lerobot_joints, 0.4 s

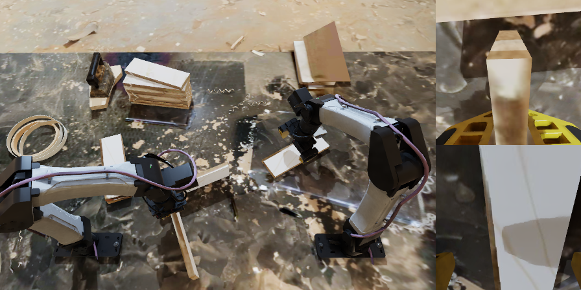R joints 21 105 74 -53 -3 81, 323 -265 63, 7 8 -99, -86 -50 -10, 94. L joints -70 90 62 -58 3 -92, 86 135 84, -2 -8 -100, 37 -93 6, 16. Camera -155 -11 859, 52 1 -85, 1 -100 -1
{"right_j1.pos": 21.3, "right_j2.pos": 104.8, "right_j3.pos": 73.5, "right_j4.pos": -53.4, "right_j5.pos": -2.8, "right_j6.pos": 81.3, "right_grip.pos": 99, "left_j1.pos": -70.2, "left_j2.pos": 90.1, "left_j3.pos": 61.5, "left_j4.pos": -57.9, "left_j5.pos": 2.8, "left_j6.pos": -91.7, "left_grip.pos": 17}

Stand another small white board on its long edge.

{"right_j1.pos": 19.8, "right_j2.pos": 108.7, "right_j3.pos": 76.1, "right_j4.pos": -58.0, "right_j5.pos": -0.3, "right_j6.pos": 81.6, "right_grip.pos": 100, "left_j1.pos": -70.9, "left_j2.pos": 89.1, "left_j3.pos": 59.4, "left_j4.pos": -60.6, "left_j5.pos": 0.9, "left_j6.pos": -94.6, "left_grip.pos": 0}
